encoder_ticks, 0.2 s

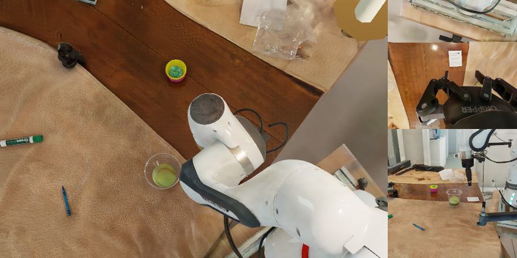R joints -10 -26 21 -169 9 137 -14, 283 34 127, -12 -7 -99, -28 96 -3, 82. Camera 88 259 1393, 23 -16 -96, -59 -80 0
1939,1756,2292,123,2155,3611,1891,82

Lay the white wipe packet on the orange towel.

1859,1978,2311,117,2044,3798,1923,82
